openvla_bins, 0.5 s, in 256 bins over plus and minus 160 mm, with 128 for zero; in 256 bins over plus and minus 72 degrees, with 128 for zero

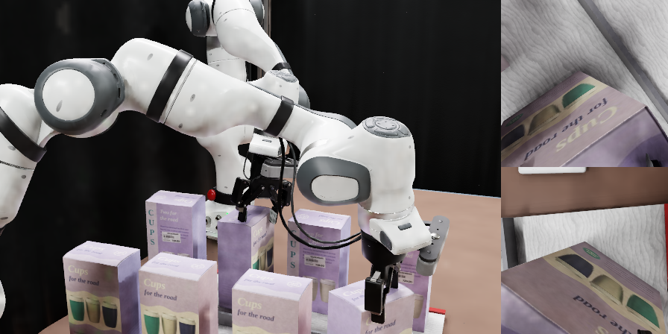R 235 241 1089, 11 87 47, -44 47 -77, 81. L 15 130 1450, -18 97 17, -84 -6 -54, 81. Camera 771, 0 -96 -29

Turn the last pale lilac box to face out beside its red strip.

120 131 119 128 150 135 255 134 124 142 128 94 118 253
